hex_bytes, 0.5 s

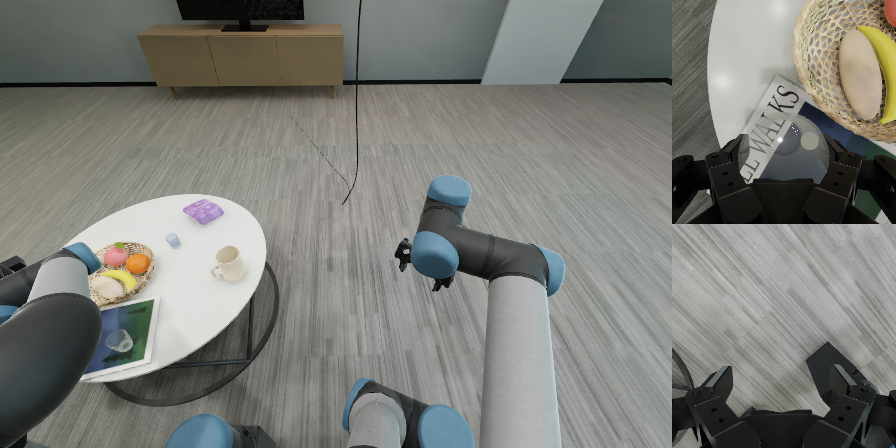R 216 630 419, 1 100 -1, 76 -1 -65, 85. L -789 738 382, -17 97 16, 69 0 73, 63. Camera 881, 0 72 70, 100 0 0

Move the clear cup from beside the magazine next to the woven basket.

8008008008008008000017FA801800800800800BC1
